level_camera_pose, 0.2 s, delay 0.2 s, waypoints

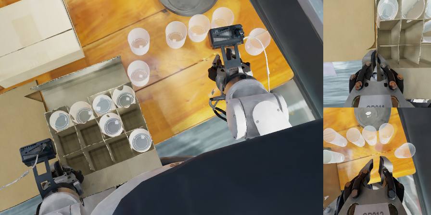R 140 1002 291, -15 73 67, 98 3 18, 15. L -226 1043 39, -18 85 50, 94 0 35, 2. Camera 1115, 0 98 17, 100 0 0
R535751323485573567598503518015 L444761260482585550594500535002

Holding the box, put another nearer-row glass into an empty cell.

R558752334516571568597504474017 L444761260482585550594500535000
